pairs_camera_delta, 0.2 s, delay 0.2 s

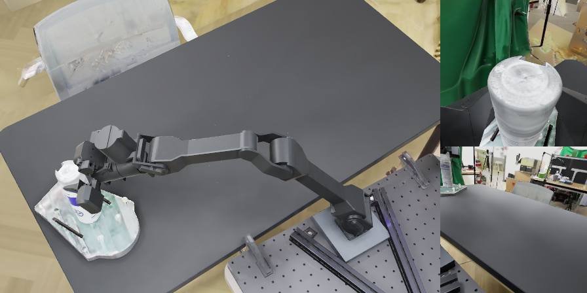R -337 69 1210, -89 20 40, 6 -83 56, 54. Camera 1261, 0 -56 -83

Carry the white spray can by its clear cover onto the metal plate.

position x=+0 y=+5 z=+7 rotation rx=+0.0 ry=+0.1 rz=+0.1 grip=-11
